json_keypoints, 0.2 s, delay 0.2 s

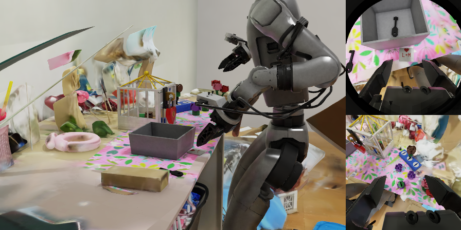R 162 -279 161, 75 29 -60, 35 -94 -2, 82. L 130 182 39, 59 -19 -78, -30 -95 1, 64. Camera -66 1226 368, 26 -94 -24, -96 -26 0
{"right": {"points": [72.4, -314.2, 232.9, 144.4, -231.5, 162.4, 179.7, -326.9, 160.0]}, "left": {"points": [59.0, 205.3, 133.1, 117.4, 141.8, 39.6, 143.0, 222.3, 39.1]}}

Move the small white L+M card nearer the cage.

{"left": {"points": [65.9, 203.6, 122.4, 122.6, 140.9, 27.5, 148.7, 220.3, 27.5]}}
